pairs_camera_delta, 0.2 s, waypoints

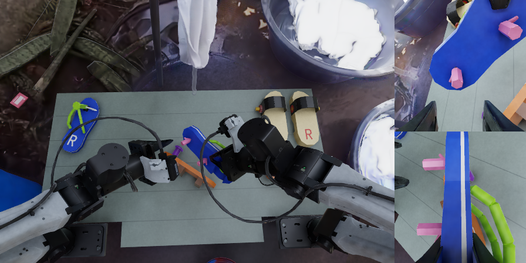R 49 63 633, -62 1 78, 73 -34 59, 20. L -70 46 641, 71 -33 62, 20 94 27, 40. Camera 883, 2 -31 -95

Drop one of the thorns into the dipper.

R: position x=-1 y=+0 z=+0 rotation rx=-0.5 ry=+0.6 rz=-0.3 grip=-20 | L: position x=+2 y=-1 z=-5 rotation rx=+0.2 ry=+0.2 rz=-0.6 grip=-1
